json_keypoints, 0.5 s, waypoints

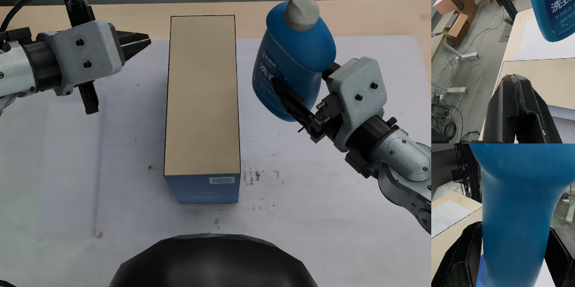R 356 -77 275, 76 63 -17, 64 -77 -1, 46. L 371 100 311, 51 -75 -41, -81 -26 -52, 0. Camera 80 10 784, 34 1 -94, 2 -100 0
{"right": {"points": [264.5, -152.9, 295.1, 334.6, -52.1, 275.4, 376.4, -102.6, 274.8]}, "left": {"points": [310.1, 190.6, 361.0, 363.0, 97.5, 306.0, 379.2, 102.7, 316.4]}}

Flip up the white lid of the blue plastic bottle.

{"right": {"points": [268.5, -123.9, 295.2, 347.4, -35.3, 274.8, 361.7, -50.4, 274.8]}, "left": {"points": [314.4, 196.8, 370.6, 362.6, 99.0, 319.4, 379.8, 105.3, 327.6]}}
